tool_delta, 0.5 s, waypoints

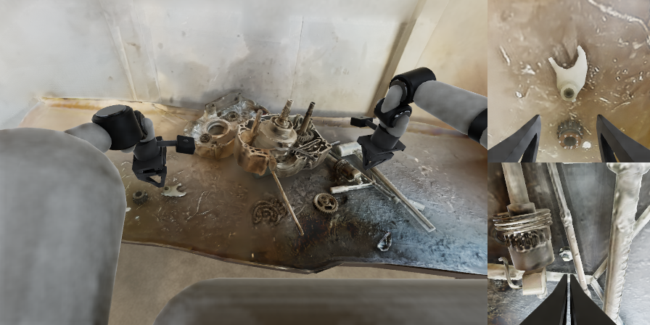R 347 492 468, -6 100 2, 96 5 29, 2. L -217 474 411, 6 100 3, 22 2 -97, 48. Base. Camera 550, 0 72 70, 100 0 0

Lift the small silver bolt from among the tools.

R495502526499498500501 L501503499499500499501 B500500500
